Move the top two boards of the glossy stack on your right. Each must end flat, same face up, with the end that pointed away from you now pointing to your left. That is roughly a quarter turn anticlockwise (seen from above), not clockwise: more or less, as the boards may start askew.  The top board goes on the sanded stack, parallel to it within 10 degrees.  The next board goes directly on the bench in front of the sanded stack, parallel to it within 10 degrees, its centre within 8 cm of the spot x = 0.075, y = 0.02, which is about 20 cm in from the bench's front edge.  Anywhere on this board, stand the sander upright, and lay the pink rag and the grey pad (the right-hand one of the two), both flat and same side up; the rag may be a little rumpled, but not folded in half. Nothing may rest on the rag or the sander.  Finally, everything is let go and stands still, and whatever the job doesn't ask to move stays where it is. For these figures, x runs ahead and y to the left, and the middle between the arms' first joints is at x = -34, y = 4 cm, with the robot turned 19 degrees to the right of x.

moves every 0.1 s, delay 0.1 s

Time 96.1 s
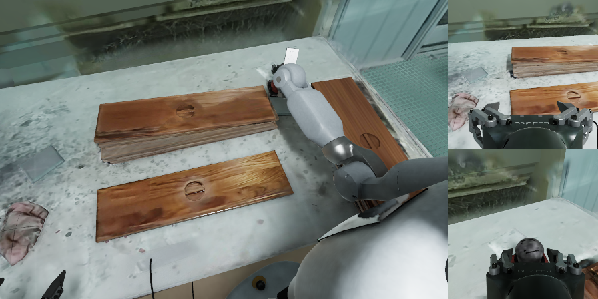C557 R565675467513552585599500485062e585645321 L415622269496557582600495508101e488587143

R505498472
R504498472
R503498471501501500490e523509483
R504498471e527508486
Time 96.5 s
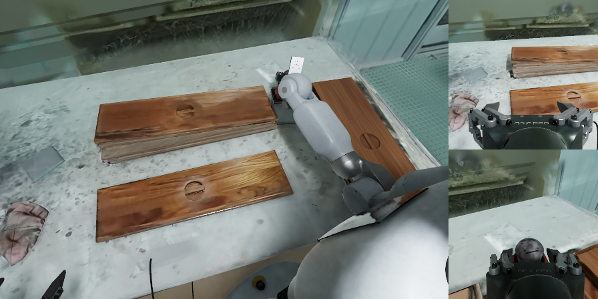C557 R568675456514551585599499484062e591649313 L415622269496557582600495508101e488587143

R504498472
R506499472500501500490
R505499472500502500490
R504499471500502500490e522504487
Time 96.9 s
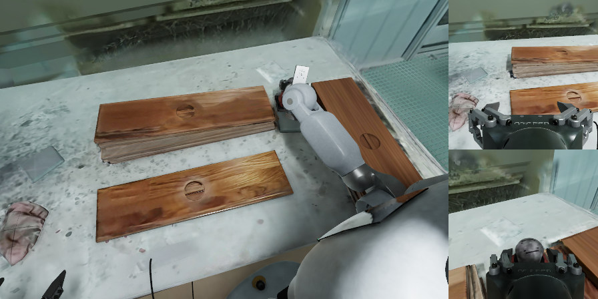C557 R570675445516551585598499483062e599652306 L415622269496557582600495508101e488587143

R505498471501502501490e528502490
R505498472501501500490
R505499471500502500490
R504499471500502500490e519501488
